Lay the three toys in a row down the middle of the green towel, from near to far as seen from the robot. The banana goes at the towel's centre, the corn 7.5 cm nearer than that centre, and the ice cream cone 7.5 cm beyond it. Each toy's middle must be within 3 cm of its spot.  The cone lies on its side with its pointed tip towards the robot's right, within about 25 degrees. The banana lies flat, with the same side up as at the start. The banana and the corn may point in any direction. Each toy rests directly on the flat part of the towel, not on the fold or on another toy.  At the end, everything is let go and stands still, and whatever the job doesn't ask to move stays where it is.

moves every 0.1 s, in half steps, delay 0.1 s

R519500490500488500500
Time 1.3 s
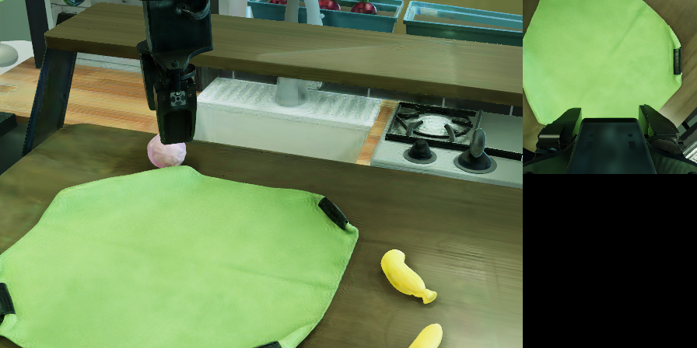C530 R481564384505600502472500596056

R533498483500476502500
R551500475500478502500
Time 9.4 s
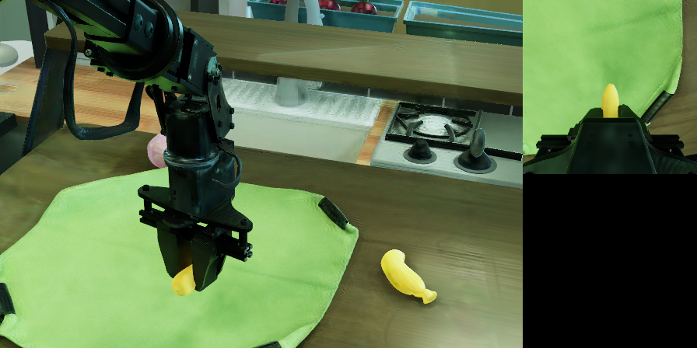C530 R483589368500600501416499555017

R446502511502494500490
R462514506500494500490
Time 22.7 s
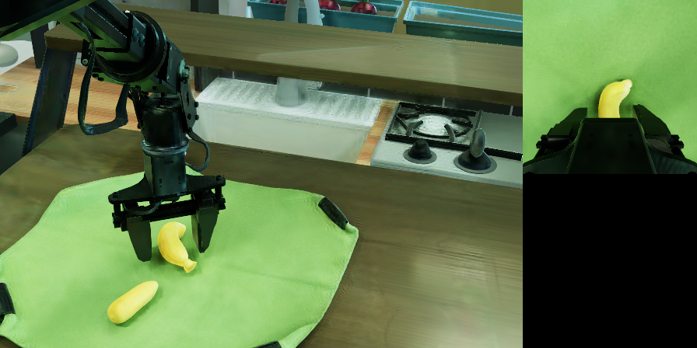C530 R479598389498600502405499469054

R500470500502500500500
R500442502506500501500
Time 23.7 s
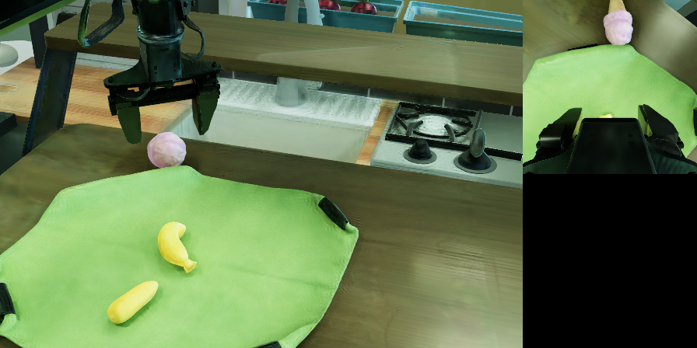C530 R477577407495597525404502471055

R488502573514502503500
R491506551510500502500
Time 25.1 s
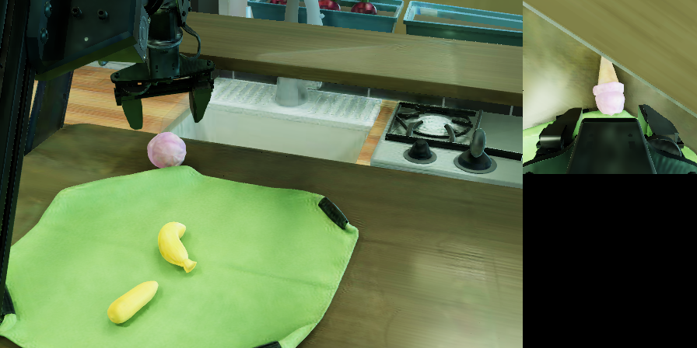C530 R474584427493594534403502474055

R501504504
R501498504
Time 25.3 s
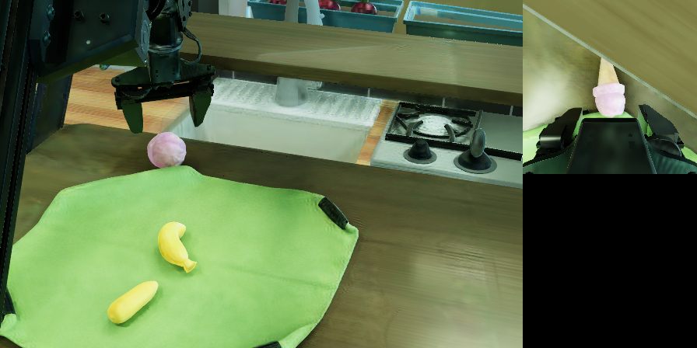C530 R474585427493594533403502474055

hold
hold
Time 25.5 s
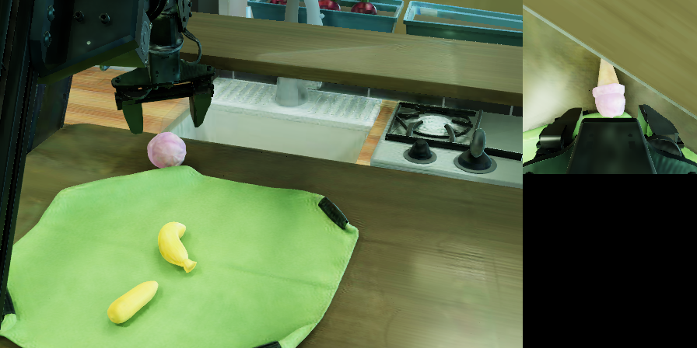C530 R474585427493594533403502474055

hold
hold
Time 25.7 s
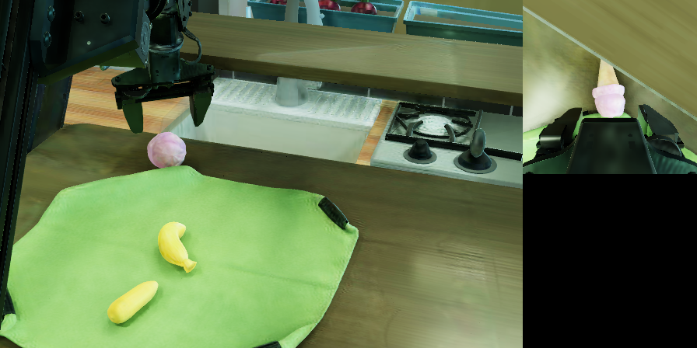C530 R474585427493594534403502474055

hold
hold
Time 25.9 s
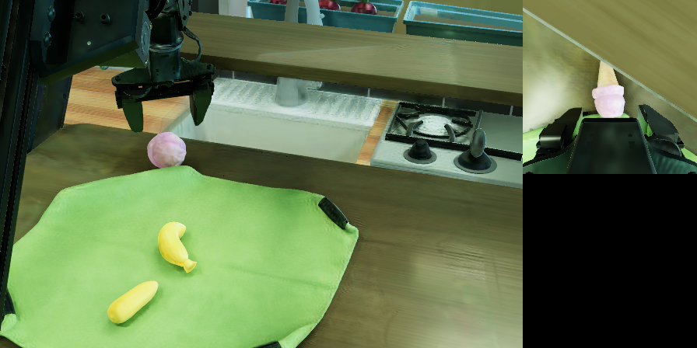C530 R474585427493594534403502474055

R497516503
R494534507
R495530505
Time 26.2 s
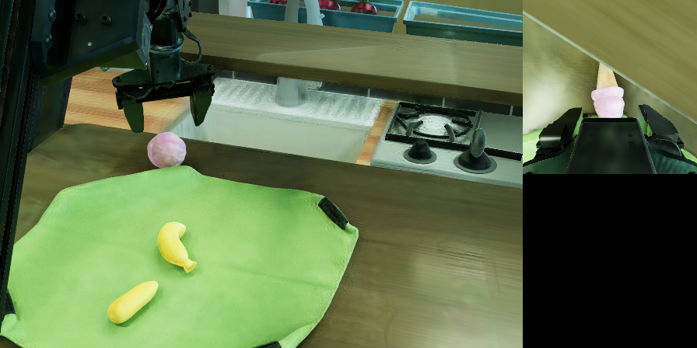C530 R474587428493593535403502475055

R495528505
R496524507
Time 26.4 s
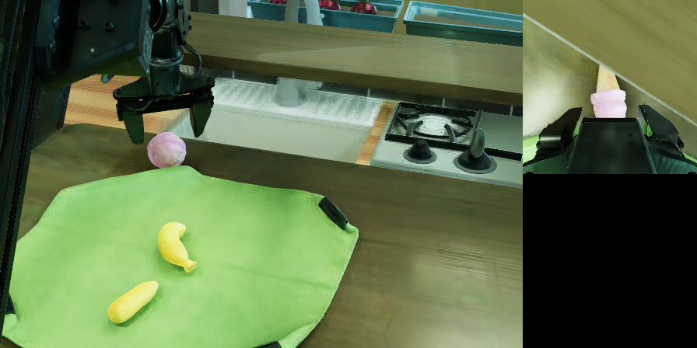C530 R474589429493594534403502474055

R496526507
R495522505
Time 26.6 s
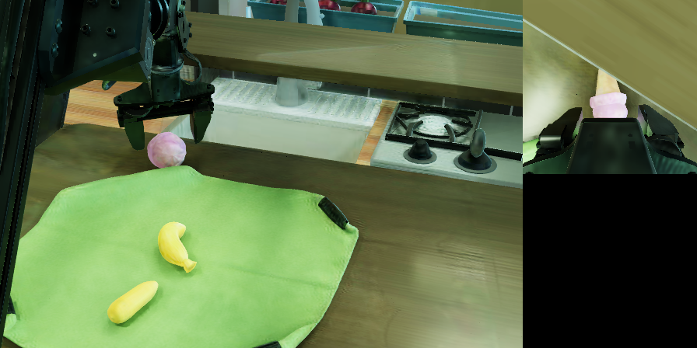C530 R474592429493594534403502475055

R497516505
R497516505
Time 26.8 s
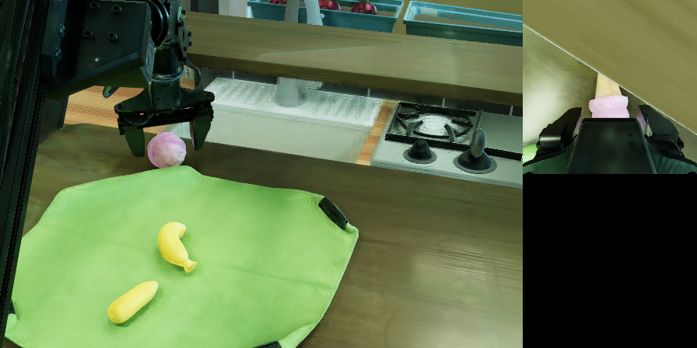C530 R473593430493594533403502474055

R497516505
R497516505
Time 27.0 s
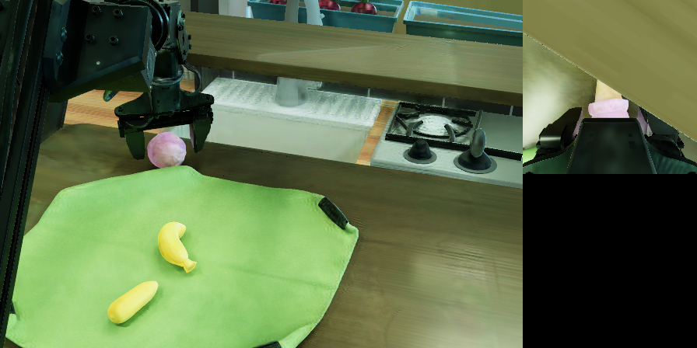C530 R473595430493594534403502474055

R497512505
R498508502
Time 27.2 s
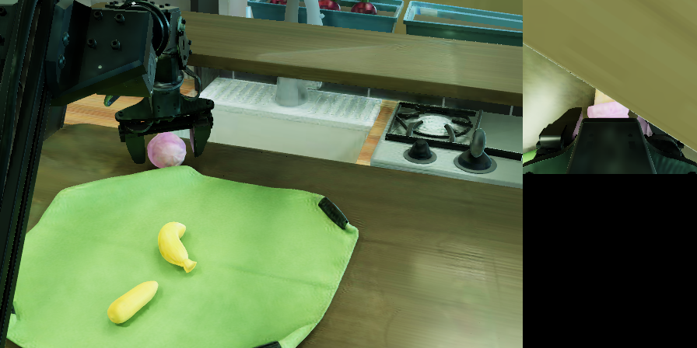C530 R473596431493594534403502474055

R498504500
hold
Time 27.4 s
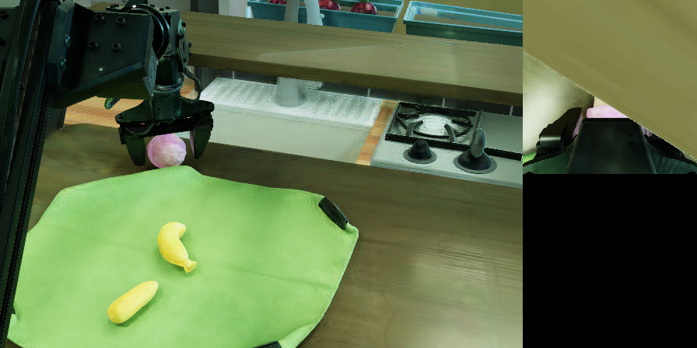C530 R473596431493594534403502474055

hold
R498500500500500500460
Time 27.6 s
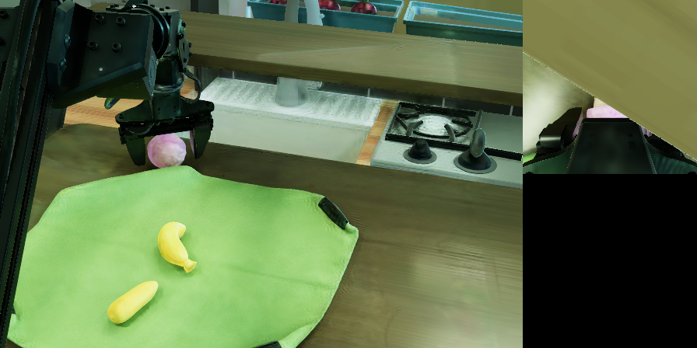C530 R473596431493594534403502474055

R498500500500500500460
R498500500500498500460
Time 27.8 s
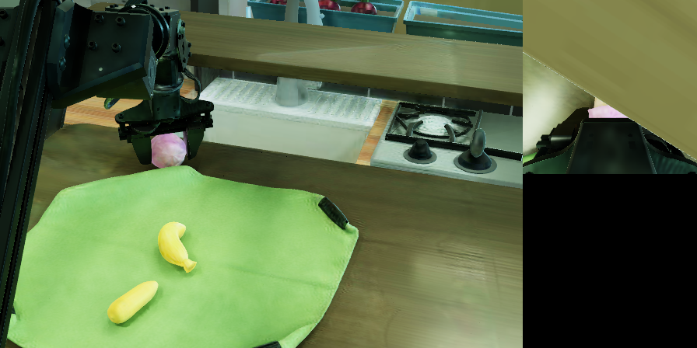C530 R473596431493594534403502474037

R500500500500500500463
R500500500500500500464
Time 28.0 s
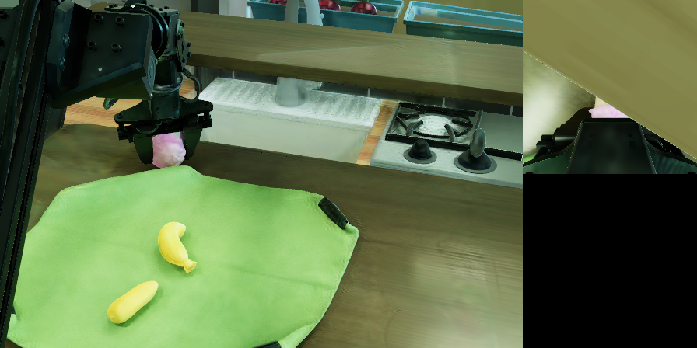C530 R473596431493594534403502474036

R500500500500500500464
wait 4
R500492498
R501486496
R501480494
R502476492
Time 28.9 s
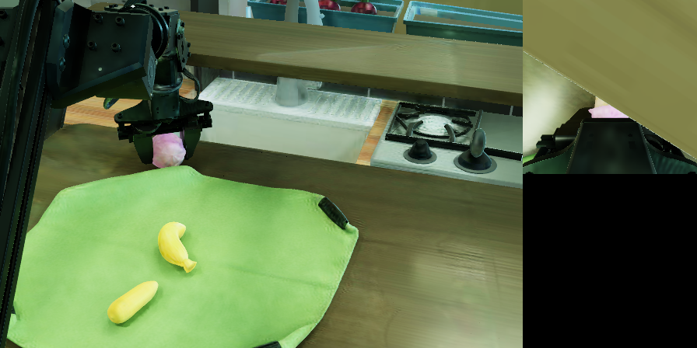C530 R473596431493594534403502474036

R504474493498506502490
R504474493496514501490
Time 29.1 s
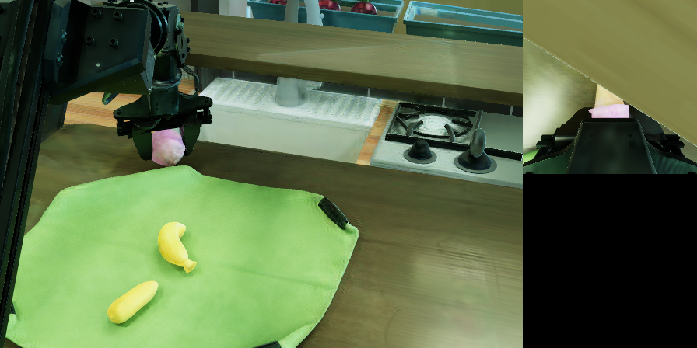C530 R473594430493594534403501476036

R507476489491526502490
R508474490489532502490
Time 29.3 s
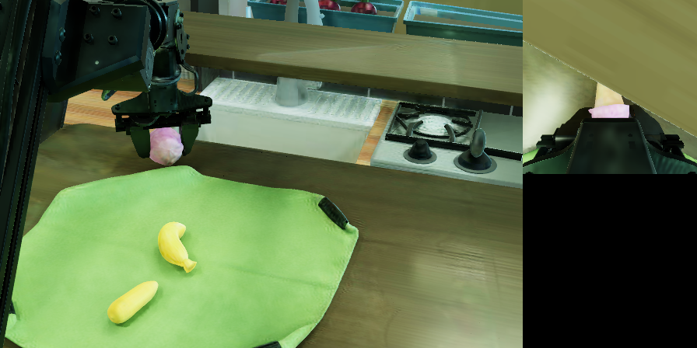C530 R473593429493595530401497486036

R508474490490534498490
R509478488490534498490
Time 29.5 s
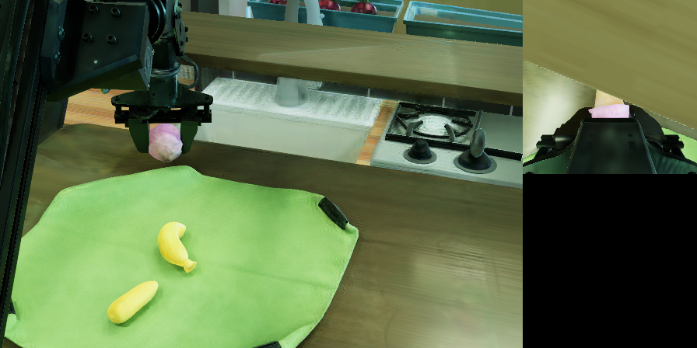C530 R474592428496596527400496499036

R507480485490534498490
R509480486493534496490
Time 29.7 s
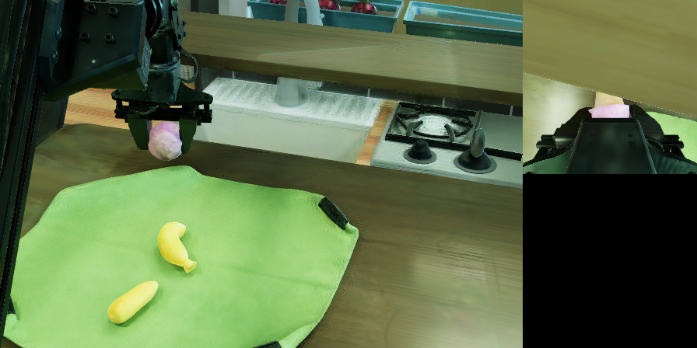C530 R474591426499597523401496512036

R512482484493534496490
R512482484493534496490
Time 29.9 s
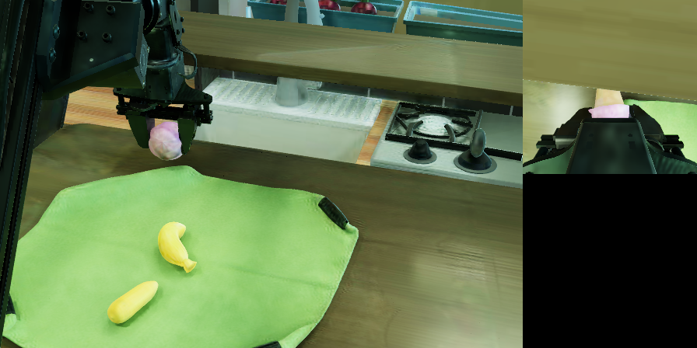C530 R475590425502598520403497525036

R514484485493534494490
R512486484491534494490
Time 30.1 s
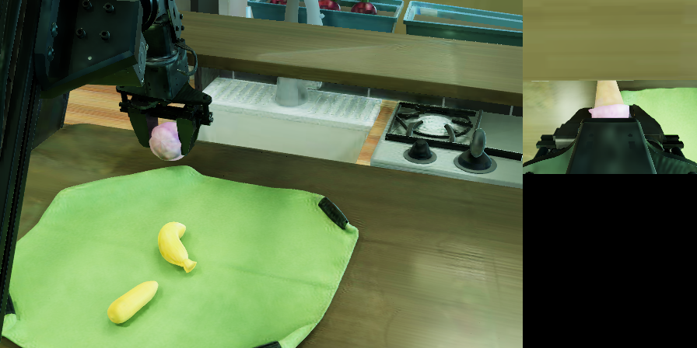C530 R476589423506598516407499538036

R512486484493534494490
R512488484495534493490
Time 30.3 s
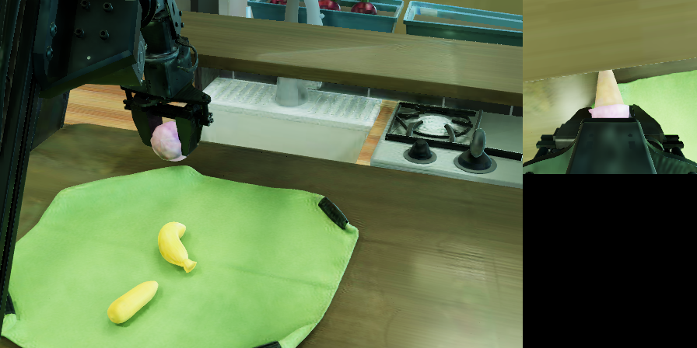C530 R477589422509599513413501550036

R514492483494534492490
R515490481494536490490
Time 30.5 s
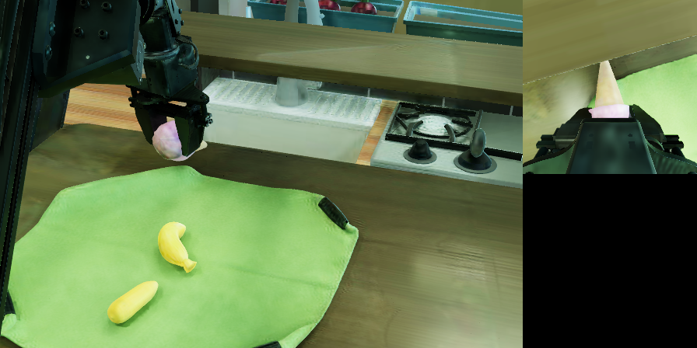C530 R478588420512599510420504560036

R513492480494536490490
R513492480496536491490
